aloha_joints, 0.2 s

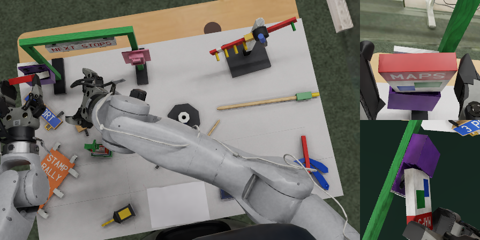R joints -36 -104 27 -55 103 6 -50, 500 217 158, 50 45 -74, -85 40 -33, 115. L joints 73 -40 -50 -87 22 12 24, 543 335 195, 99 -9 -10, -6 -98 21, 59. Camera 225 27 1186, 17 -3 -99, -17 -98 0
[1.272, -0.703, -0.867, -1.516, 0.385, 0.217, 0.411, 0.49, -0.624, -1.813, 0.475, -0.952, 1.803, 0.110, -0.870, 0.95]

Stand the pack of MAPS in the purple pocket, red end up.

[1.270, -0.707, -0.866, -1.516, 0.387, 0.217, 0.412, 0.29, -0.624, -1.813, 0.475, -0.952, 1.803, 0.110, -0.870, 0.96]
